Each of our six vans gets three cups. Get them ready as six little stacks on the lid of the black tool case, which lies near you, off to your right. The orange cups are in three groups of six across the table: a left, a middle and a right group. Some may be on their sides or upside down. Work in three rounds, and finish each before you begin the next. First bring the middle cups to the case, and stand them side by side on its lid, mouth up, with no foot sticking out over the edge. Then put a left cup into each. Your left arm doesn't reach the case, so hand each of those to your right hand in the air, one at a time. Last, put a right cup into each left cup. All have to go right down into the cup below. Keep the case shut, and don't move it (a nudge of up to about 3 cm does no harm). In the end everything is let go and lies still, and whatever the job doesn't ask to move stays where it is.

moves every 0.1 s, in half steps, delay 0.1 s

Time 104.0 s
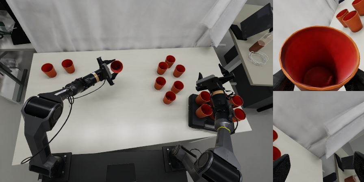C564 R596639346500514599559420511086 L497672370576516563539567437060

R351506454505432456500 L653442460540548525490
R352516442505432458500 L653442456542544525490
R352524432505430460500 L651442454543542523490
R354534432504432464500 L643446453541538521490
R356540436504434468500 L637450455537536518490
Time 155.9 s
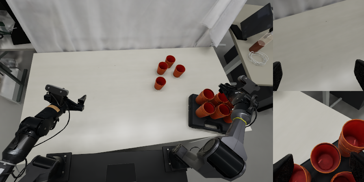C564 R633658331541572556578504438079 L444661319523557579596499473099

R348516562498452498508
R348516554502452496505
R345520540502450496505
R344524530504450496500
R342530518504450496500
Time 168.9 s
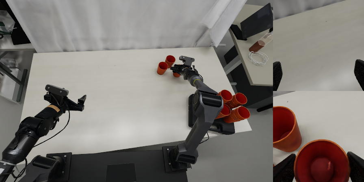C564 R596701393512571569599501483068 L444661319523557579596499473099

R500470496
R503438492
R520398463498506500490
R536366440500510500490
R556364412502516500490
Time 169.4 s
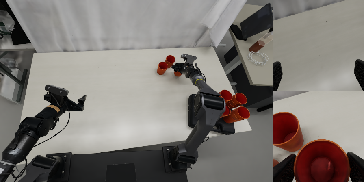C564 R598689389513572569598501480068 L444661319523557579596499473099

R565380390500518500490
R568400378496522500490
R569408372496522502490
R569412370496526502490
R569412368496526502490
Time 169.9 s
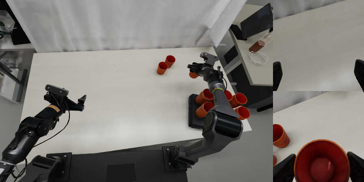C564 R613665367524571567594501465068 L444661319523557579596499473099

R567416366496528502490
R567420362496530502490
R568428358498534502490
R566434356498536502490
R564448352498540502490
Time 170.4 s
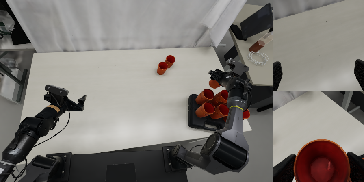C564 R629647340539570560583501445068 L444661319523557579596499473099

R564460348496542504490
R557506361496540504490
R548550377496536502490
R525576425498522502490
R512576465500510500490
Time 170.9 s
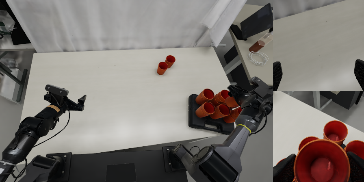C564 R641650313551573545565501424068 L444661319523557579596499473099

R505542490
R502512498
R502496498
R500494498
R498496498
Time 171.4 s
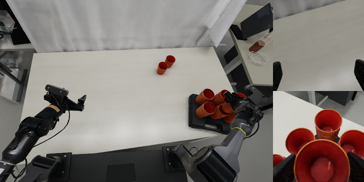C564 R642655312552572545564501423068 L444661319523557579596499473099

R498496498
hold
hold
hold
hold
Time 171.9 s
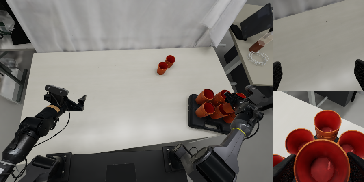C564 R642655312553572545564501423068 L444661319523557579596499473099

hold
R500526500
R500552502498500502490
R500568502
R502572502
R502566504
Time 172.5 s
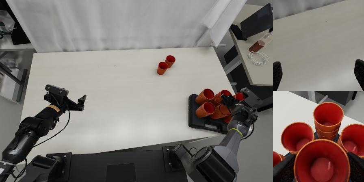C564 R641665312552572545564501424068 L444661319523557579596499473099

R504558504
R504546504
R502538502
R502524502
R502516500
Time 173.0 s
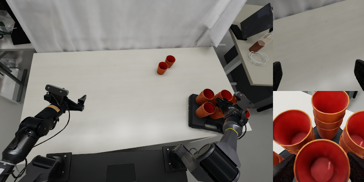C564 R641672312553572546564502423067 L444661319523557579596499473099

R500510500498500502514
R500510500498500502510
R500510500498500502507
R500510500
R500510500
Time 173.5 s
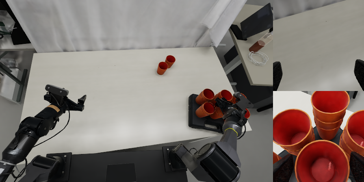C564 R641672312553572546564502423077 L444661319523557579596499473099

R500508500
R500474500
R498440500
R476418532498488500500
R454408563500474500500
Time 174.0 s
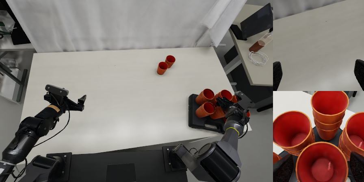C564 R641667313552573545565501424077 L444661319523557579596499473099

R426448595500462500500
R408488612500456500500
R394524619500454502504
R392536621502454500500
R390534617504456498507
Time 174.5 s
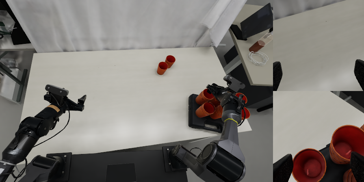C564 R623664335536573558585501447080 L444661319523557579596499473099

R386536613504456500505
R381536604502458500507
R377532602504458500505
R371526600506460498500
R369522598506460498500
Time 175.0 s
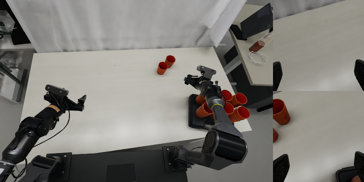C564 R598675357516573566597501475089 L444661319523557579596499473099

R366522593506462500500
R366522591506464500500
R378530590506470500500
R390536591504474500500
R427536579504484500500
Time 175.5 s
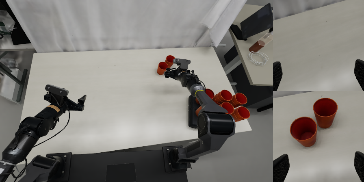C564 R572684375500573569600501499089 L444661319523557579596499473099

R457534567504492500500
R481516541
R490498523
R493488512
R491484509
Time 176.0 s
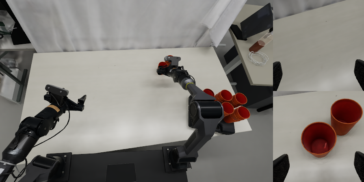C564 R568690382498573568600501502089 L444661319523557579596499473099

R493486508
R493486508
R494488506
R496492504
R498494502
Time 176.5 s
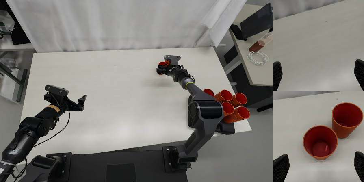C564 R567689383498572569600501503089 L444661319523557579596499473099

hold
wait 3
R499516518
R500532536
R499548548
R499558548
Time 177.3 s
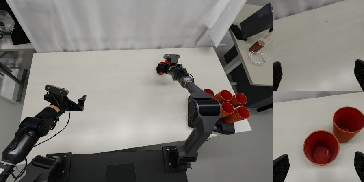C564 R567692388497571570600501503089 L444661319523557579596499473099

R499552542
R500546536
R500534528
R501528520
R501518512
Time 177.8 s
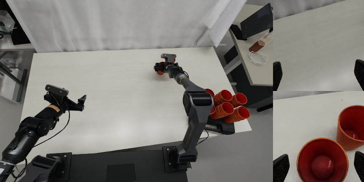C564 R566700395497572570600501503089 L444661319523557579596499473099

R502512506
R502508502
R502506500
R502508500500500500460
R502506500500500500460
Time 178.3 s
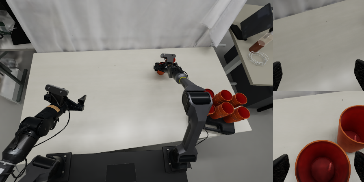C564 R566701396497572570600501503074 L444661319523557579596499473099

R502506498500500500460
R502504498498500500460
R502504498498500500460
R502504498498500500460
R505478484
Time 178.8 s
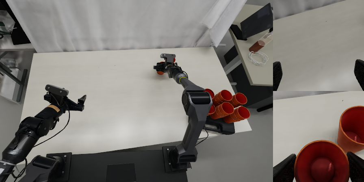C564 R566701396497571570600500504067 L444661319523557579596499473099

R508452470
R530424438498506502490
R554404413500512502490
R573404395500516502490
R580412385500518500490
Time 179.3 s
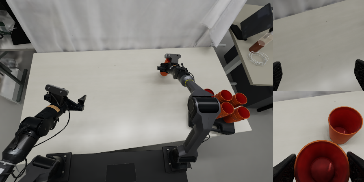C564 R573687384500572570600501499067 L444661319523557579596499473099

R582416381500520500490
R580418381500522500490
R580418383498524500490
R580416381498526500490
R580418379498528500490
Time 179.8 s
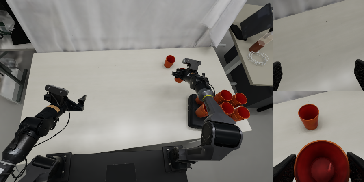C564 R589669361511571570599501484067 L444661319523557579596499473099

R580422377498530502490
R578426375498532502490
R577432371496534502490
R577440367496538502490
R577448363496542502490
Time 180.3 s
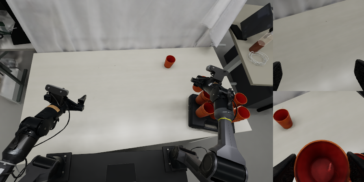C564 R609651333528571564591501458067 L444661319523557579596499473099

R571472366498544502490
R567492372498544502490
R542528413498530502490
R521552451498516502490
R505542480498506500490
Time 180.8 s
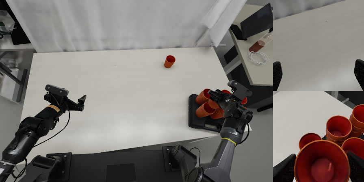C564 R619653315541573555580501440067 L444661319523557579596499473099

R502516494
R502496498
R502492498
R502494496
R502494496
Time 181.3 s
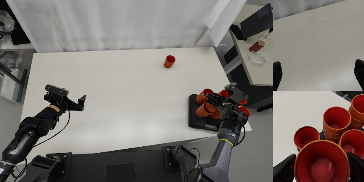C564 R619655314541573555579501439067 L444661319523557579596499473099

R502496498
hold
hold
hold
hold
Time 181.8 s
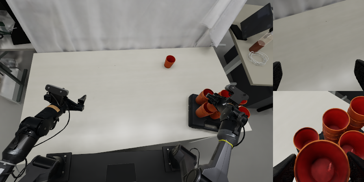C564 R619655314542572555579501439067 L444661319523557579596499473099

R500524500
R500550502498500502490
R500566502
R502570502
R504564504
R502558504
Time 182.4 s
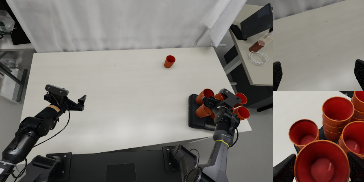C564 R619666314542572555579501439067 L444661319523557579596499473099

R502544504
R502536502
R502524502
R500516500
R500512500498500502514
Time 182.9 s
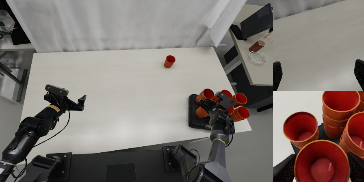C564 R619671314542572556579501439067 L444661319523557579596499473099

R500510500498500502510
R500510500496500502507
R500510500
R500508498
R500504498
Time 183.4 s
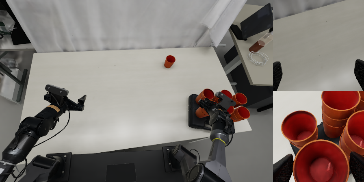C564 R620672314542572555579501438076 L444661319523557579596499473099

R498472502
R498440504
R494434556500488502500
R489440606502476500500
R478470643502468500500
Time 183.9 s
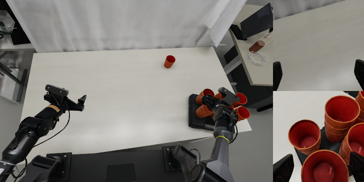C564 R620664321539573556582500443076 L444661319523557579596499473099

R470494654502466500500
R457510658504468500506
R449512659506468498507
R438514654506468498509
R430518650506470498506
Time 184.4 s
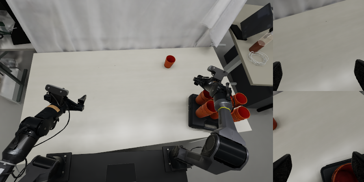C564 R611668353524574563593500463085 L444661319523557579596499473099

R418522643506470500505
R411526636506472500500
R401530628506472500500
R396534621508472501500
R402542614508476501500
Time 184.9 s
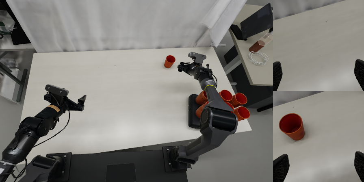C564 R593678381511574567599501484089 L444661319523557579596499473099

R411546608506478500500
R440542590506486500500
R467536572506492500500
R487514545506498500500
R494496524506500500500
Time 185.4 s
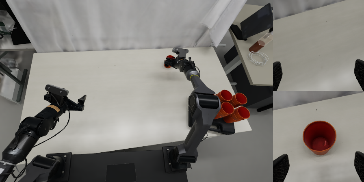C564 R581690397504574568600501493089 L444661319523557579596499473099

R495482514506500500500
R495480510506500500500
R495480510506500500500
R495484508
R496486506
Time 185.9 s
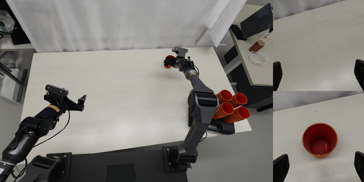C564 R581690398504573568600501493089 L444661319523557579596499473099

R498488504
R500492502
R500492502
R500494500
R500494500
R500496500
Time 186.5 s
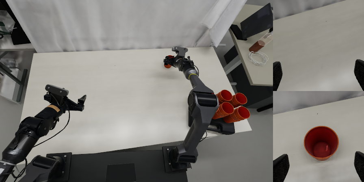C564 R581688399504572569600501493089 L444661319523557579596499473099

hold
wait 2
R501516518
R504534536
R505552546
R505568546
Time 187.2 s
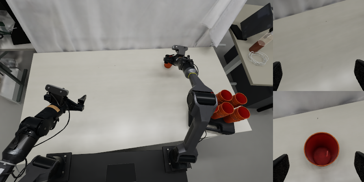C564 R581690404504570571600501493089 L444661319523557579596499473099

R503564540
R504556534
R502542526
R503536518
R501528508
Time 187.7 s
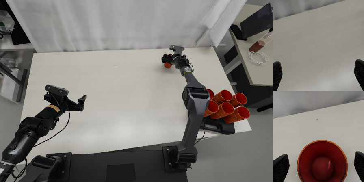C564 R581699411504570571600501493089 L444661319523557579596499473099

R502522500
R502518498
R502516496
R502516496496500500460
R502518496496500500460
